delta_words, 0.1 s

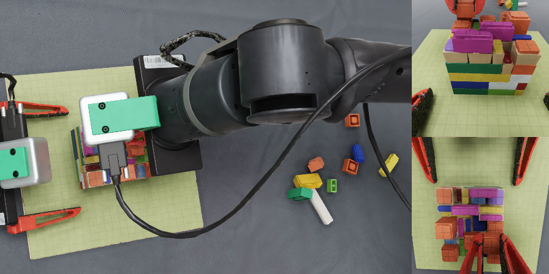R 191 629 91, -21 98 -4, -17 0 98, 14. L 130 695 60, 93 34 15, 16 0 -99, 98. Camera 704, 39 91 12, 92 -39 0

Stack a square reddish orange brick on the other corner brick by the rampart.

R left 5 down 2 near 1 ccw 1 tipleft 1 close 14 L left 2 down 7 near 2 tipleft 1
